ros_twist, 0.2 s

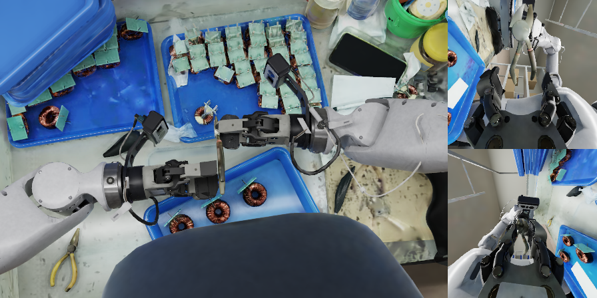R 370 -13 224, 14 99 1, 0 1 -100, 23. L 293 8 234, 0 -100 0, 12 0 99, 80. Camera 187 4 1034, 18 -2 -98, -11 -99 0

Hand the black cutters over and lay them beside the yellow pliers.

right_twist: {linear: {x: 0.000, y: 0.000, z: 0.000}, angular: {x: 0.00, y: 0.00, z: 0.00}}
right_gripper: {position: 0.000}
left_twist: {linear: {x: 0.003, y: -0.033, z: -0.001}, angular: {x: 0.00, y: -0.01, z: 0.01}}
left_gripper: {position: 0.041}
